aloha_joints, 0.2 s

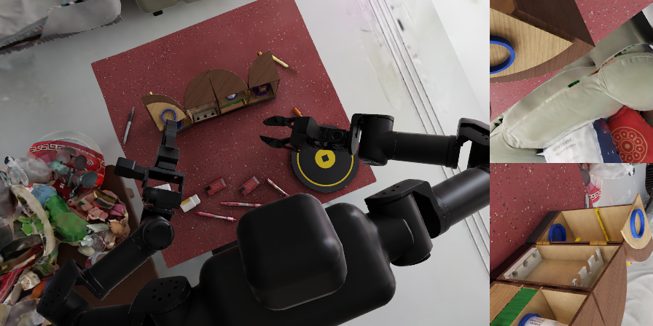R joints -11 -74 55 -127 -45 4 -1, 348 -112 200, 52 71 -47, 81 -59 0, 39. L joints -32 66 -76 -135 113 -40 31, 456 146 257, 83 -32 -45, 23 -53 82, 26. Camera 138 42 1349, 12 -5 -99, -38 -92 0
[-0.558, 1.151, -1.323, -2.355, 1.977, -0.701, 0.542, 0.28, -0.187, -1.290, 0.953, -2.225, -0.790, 0.075, -0.018, 0.41]

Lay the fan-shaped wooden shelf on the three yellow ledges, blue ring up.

[-0.421, 1.099, -1.319, -2.329, 1.948, -0.846, 0.370, 0.27, -0.187, -1.290, 0.953, -2.225, -0.790, 0.075, -0.018, 0.41]
